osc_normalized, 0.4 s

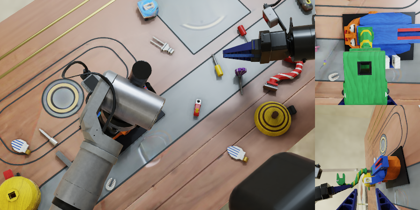R 426 -277 185, 64 75 -18, -4 -20 -98, 26. L 451 53 193, 26 1 -97, 6 -100 1, 18. Camera 142 183 1201, 26 -21 -94, -63 -78 0

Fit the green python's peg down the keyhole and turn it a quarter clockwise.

[0.000, 0.000, 0.000, 0.000, 0.000, 0.000, 0.52, 0.007, 0.003, -0.049, 0.000, 0.000, 0.000, 1.00]
